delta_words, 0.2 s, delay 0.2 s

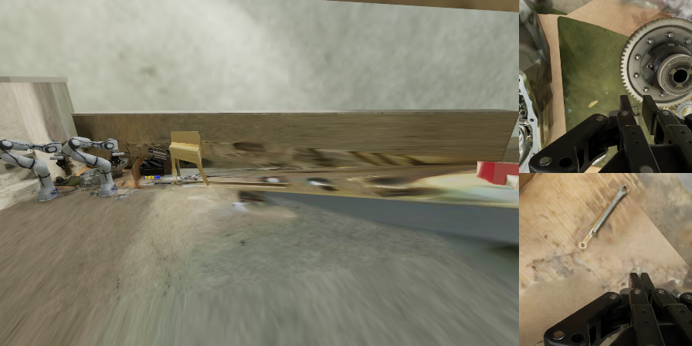R -1772 1004 2800, 1 99 -14, -61 -10 -79, 5. L -2391 1015 2754, 0 100 0, -98 0 -19, 17. Camera 1229, 0 36 93, 100 0 0

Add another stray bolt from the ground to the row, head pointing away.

R left 124 down 37 near 36 tipaway 4 cw 11 tipright 2 close 5 L right 0 tipaway 0 open 1
